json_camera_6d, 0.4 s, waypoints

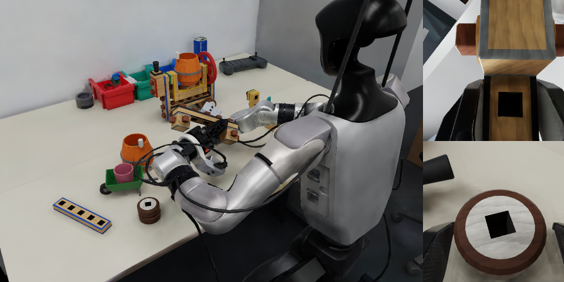R -45 -4 1063, -83 31 46, 25 -54 81, 67. L 22 -39 839, 65 -50 57, -52 25 82, 31. Camera 625, 0 -82 -57
{"right": {"position": [-0.045, -0.004, 1.063], "rotation": [-0.492, -0.788, -0.371, 0.249, -0.535, 0.807], "gripper": 0.067}, "left": {"position": [0.022, -0.039, 0.839], "rotation": [0.549, 0.830, 0.096, -0.521, 0.250, 0.816], "gripper": 0.031}}

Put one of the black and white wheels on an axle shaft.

{"right": {"position": [-0.047, -0.003, 1.060], "rotation": [-0.494, -0.778, -0.387, 0.231, -0.547, 0.804], "gripper": 0.014}, "left": {"position": [0.022, -0.039, 0.840], "rotation": [0.550, 0.830, 0.096, -0.521, 0.251, 0.816], "gripper": 0.000}}
